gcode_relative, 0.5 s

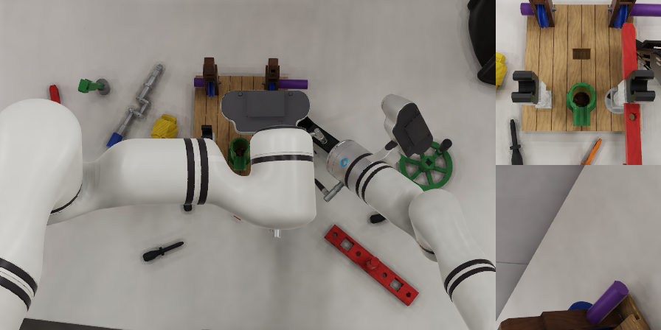R 472 -9 26, 59 59 -55, -27 -50 -82, 0. L 326 0 91, 15 1 -99, 8 -100 0, 16. Camera 105 10 1018, 27 3 -96, 10 -99 0

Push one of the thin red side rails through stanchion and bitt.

T2 G91 G1 X13.2 Y1.1 Z-0.3 A0.0 B0.0 C0.0 S10.9
